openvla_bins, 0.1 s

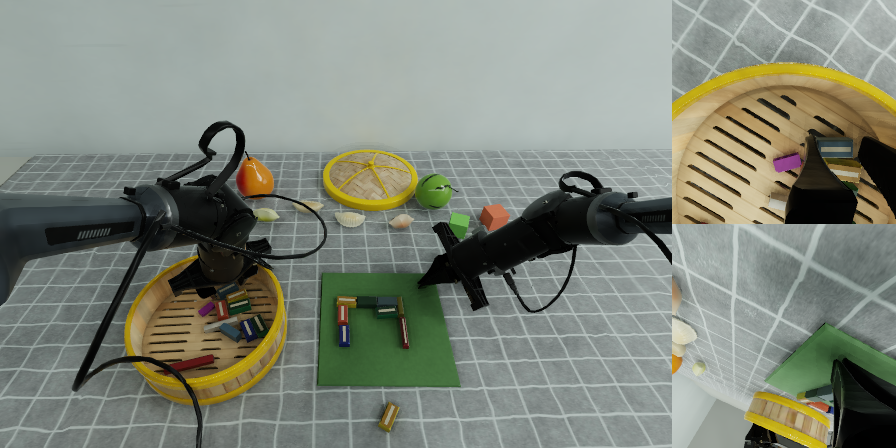R 151 100 610, -60 52 61, 31 85 -42, 0. L -177 94 579, -20 50 84, 82 -38 42, 39. Camera 507, 0 -73 -68

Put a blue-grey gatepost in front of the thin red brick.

128 128 128 128 128 128 0 128 129 130 128 128 128 102
